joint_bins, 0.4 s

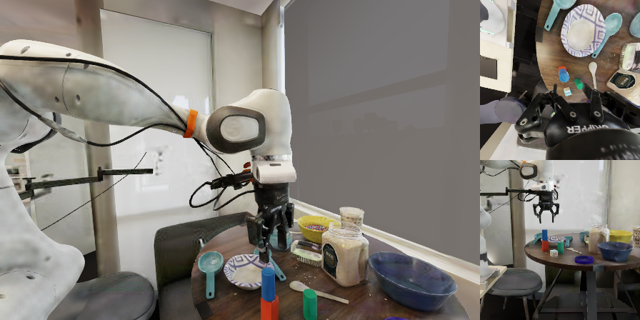R joints -14 -17 -1 -123 -1 108 58, 458 -121 165, 2 0 -100, 95 32 2, 65. Camera 216 -460 400, 43 90 -7, 90 -44 -2

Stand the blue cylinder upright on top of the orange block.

128 128 128 127 128 129 128 187
